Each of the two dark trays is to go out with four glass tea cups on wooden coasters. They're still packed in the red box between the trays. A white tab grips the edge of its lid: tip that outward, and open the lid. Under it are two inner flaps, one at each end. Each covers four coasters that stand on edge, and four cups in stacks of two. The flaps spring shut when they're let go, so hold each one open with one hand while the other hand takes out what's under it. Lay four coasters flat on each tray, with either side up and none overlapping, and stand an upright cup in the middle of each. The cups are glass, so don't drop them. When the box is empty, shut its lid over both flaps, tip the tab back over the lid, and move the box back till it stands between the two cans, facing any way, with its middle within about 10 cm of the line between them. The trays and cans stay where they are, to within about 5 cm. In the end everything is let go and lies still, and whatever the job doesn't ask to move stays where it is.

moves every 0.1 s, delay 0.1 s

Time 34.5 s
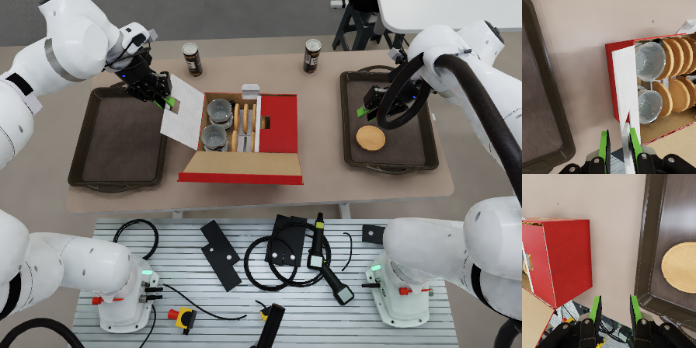C565 R567701387447585499585553500037e591608274 L431688390539592492592461497025e389606276

R469494497500501489500
R468498497499501489494
R468501497499501489500
R468503498500502489495
R467503497500502490500
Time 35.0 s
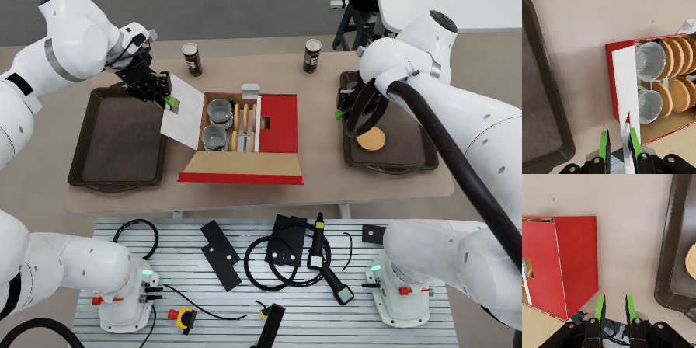C565 R550699385464593500593536499029e588609269 L431688390539592492592461497025e389606276

R467502497499501490495
R468502498499501490500
R467503499499501491500
R467503498500501492500
R467502498500501494500
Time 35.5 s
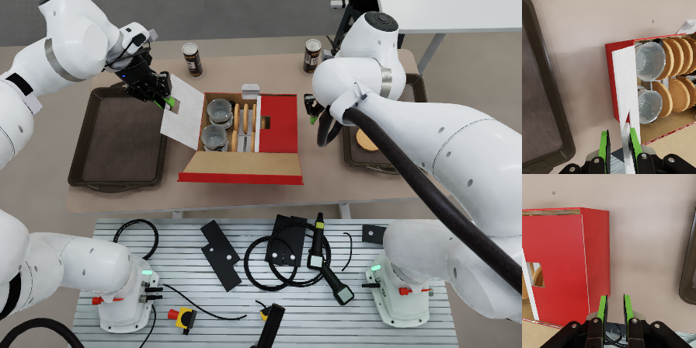C565 R532700383479598500598521498023e584609271 L431688390539592492592461497025e389606276

R466502498500501494500
R467503498499500495500
R467502499499500496500
R467502499500501496500
R467502499500501496500
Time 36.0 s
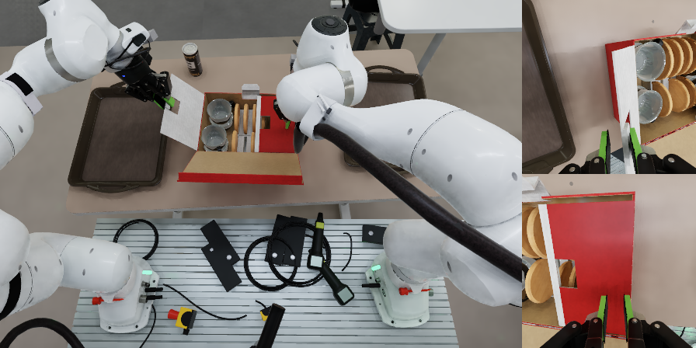C565 R515701380487599500599513497023e581608278 L431688390539592492592461497025e389606276

R466503498500501496500
R467502499499501496500
R467502499500500496500
R466502498500500496500
R466502498500501496500
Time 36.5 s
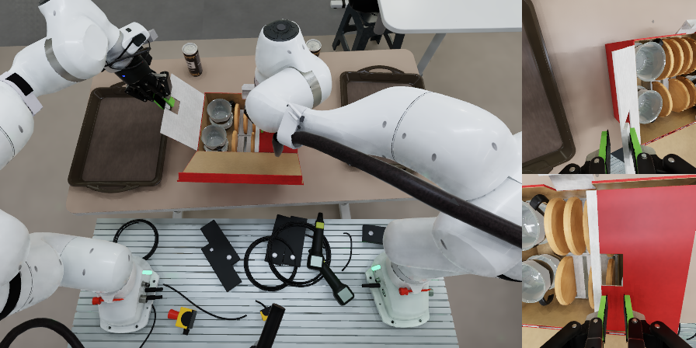C565 R497702378493600501600507497023e579608289 L431688390539592491592461497025e389606276

R467502499499501496500
R480500501
R484500501
R485501499500500498500
R479502497
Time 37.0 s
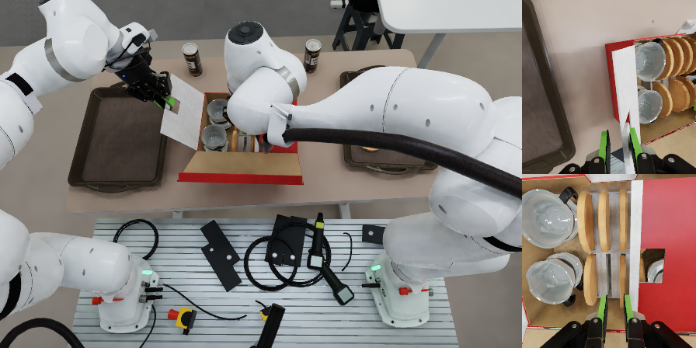C565 R484702376497600500600503496023e578609303 L431688390539592491592461497025e389606276

R487501501500501498500
R492502503
R492503500
R492505500
R494505502
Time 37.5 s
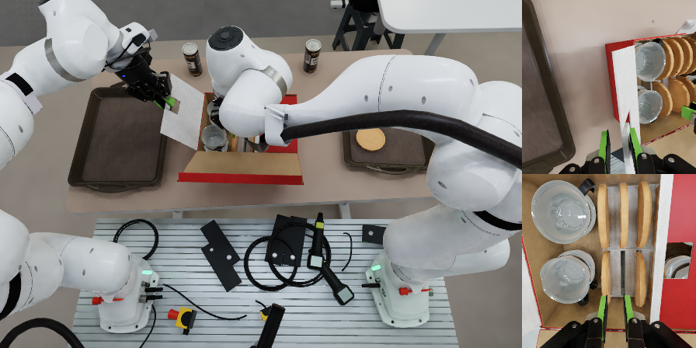C565 R478704375499600501600501496023e578611312 L431688390539592491592461497025e389606276

R494504502
R493503501
R494503501500500499500
R496502502
R499501502
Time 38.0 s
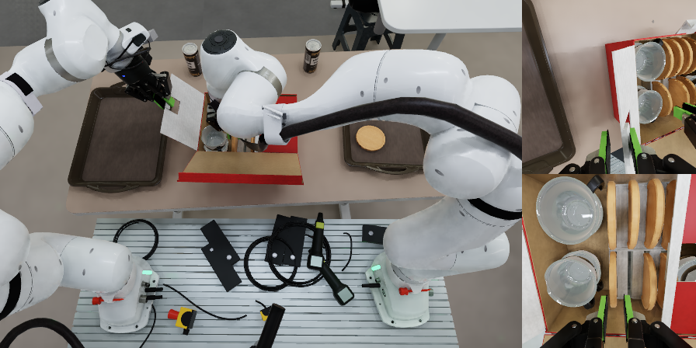C565 R475706375499600500600501496023e578612317 L431688390539592491592461497025e389606276

R501499502
hold
hold
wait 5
R500510500
R500520500
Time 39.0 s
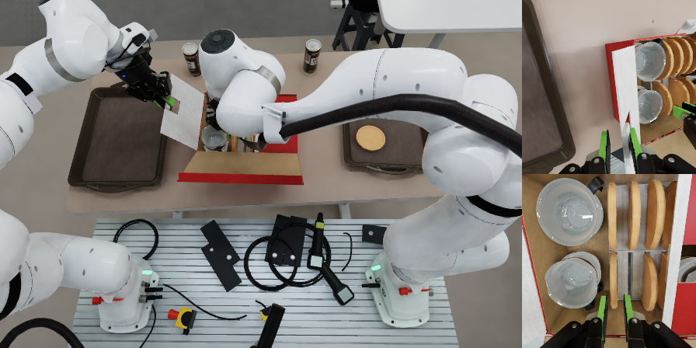C565 R475706376500600500600500496023e577613319 L431688390539592491592461497025e389606276

R499527500
R498526501
R498514500500500500477
R498505500500500500477
R498500500500500500480
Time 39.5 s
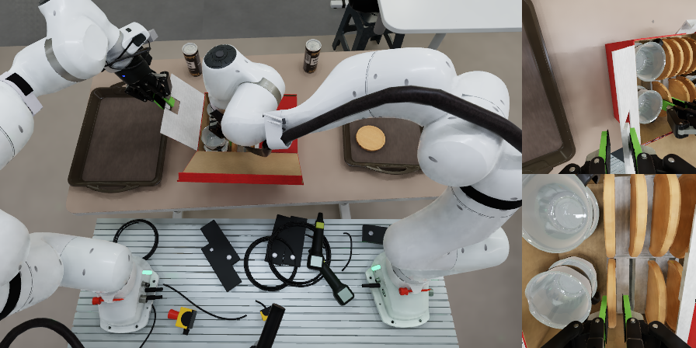C565 R475716376500600500600500496015e577614322 L431688390539592491592461497025e389606276

R499500500500500500490
R499482500500500500493
R500463500500500500493
R500444499500500500493
R501442497
